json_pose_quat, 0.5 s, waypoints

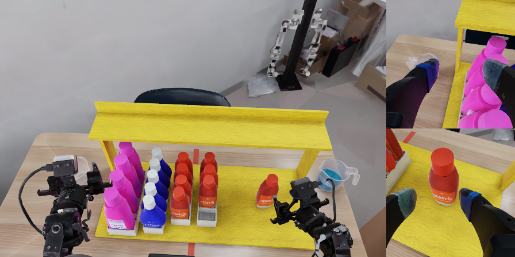R 334 -255 187, 80 33 -50, 38 -92 1, 47. L 322 280 312, 93 18 -31, 19 -98 0, 49. Camera -79 -25 940, 65 4 -76, 5 -100 0
{"right": {"position": [0.334, -0.255, 0.187], "rotation": [0.094, -0.848, -0.172, -0.492], "gripper": 0.047}, "left": {"position": [0.322, 0.280, 0.312], "rotation": [0.055, -0.805, -0.078, -0.585], "gripper": 0.049}}

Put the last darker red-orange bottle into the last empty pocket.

{"right": {"position": [0.338, -0.262, 0.187], "rotation": [0.097, -0.846, -0.179, -0.493], "gripper": 0.048}, "left": {"rotation": [0.055, -0.805, -0.078, -0.586]}}
